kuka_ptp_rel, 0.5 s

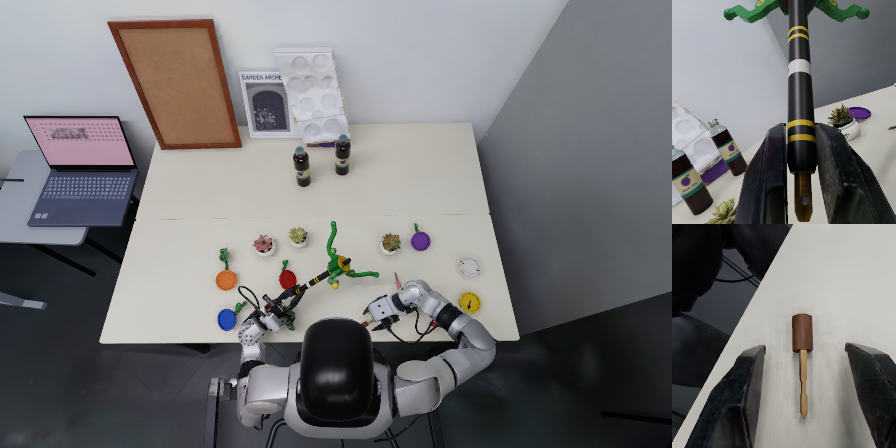R joints -45 -64 62 -4 23 -9 63, 181 -84 26, -33 63 -71, 89 46 0, 46. L joints 6 19 5 4 -19 -53 -54, 232 114 139, 57 -74 35, -58 -67 -47, 15. Camera -9 14 1030, 44 1 -90, 3 -100 1

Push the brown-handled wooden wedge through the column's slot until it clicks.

R: PTP_REL {A1 0.45, A2 2.75, A3 1.47, A4 -0.50, A5 -2.34, A6 2.02, A7 -2.30}
L: GRIP(0.0)
